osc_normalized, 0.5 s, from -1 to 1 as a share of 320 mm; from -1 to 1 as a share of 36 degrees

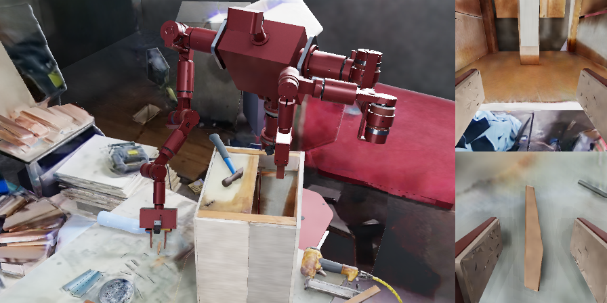R 526 -184 17, 46 22 -86, 43 -90 0, 44. L 428 261 475, 1 -1 -100, -94 -33 -1, 65. Camera 1680 739 1450, -73 -39 -56, -47 88 0

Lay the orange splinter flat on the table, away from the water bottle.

[0.007, -0.008, 0.009, 0.004, -0.001, -0.012, 1.00, 0.000, 0.000, 0.000, 0.000, 0.000, 0.000, -0.70]
